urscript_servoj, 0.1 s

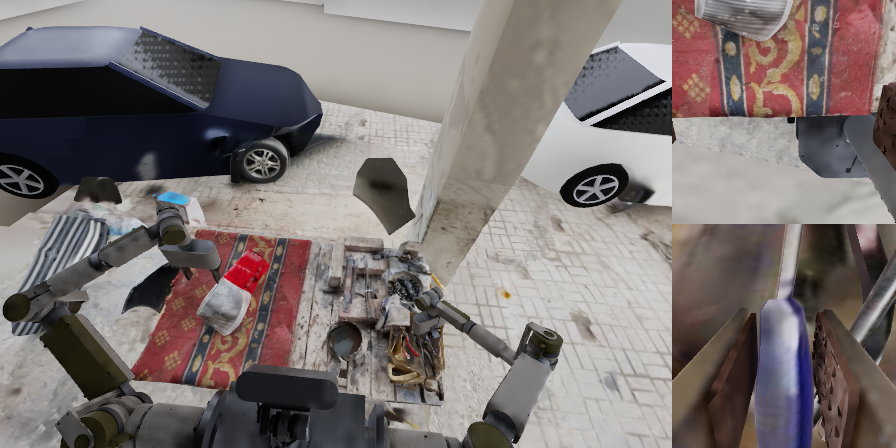R joints -26 48 -78 -106 -79 13, 489 -450 39, -12 -10 -99, -44 90 -4, 22. L joints -30 38 -106 -114 107 -56, 414 369 488, 2 0 -100, -2 -100 0, 84. Camera -85 -65 1345, 67 3 -74, 9 -100 3
servoj([-0.4482, 0.8337, -1.3596, -1.8487, -1.3721, 0.2233]) # right
rq_move(189) # right
servoj([-0.5205, 0.6595, -1.8459, -1.9838, 1.8589, -0.9806]) # left
rq_move(0) # left

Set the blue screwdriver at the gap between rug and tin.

servoj([-0.3482, 0.7667, -1.5647, -1.8103, -1.4930, 0.3764]) # right
rq_move(224) # right
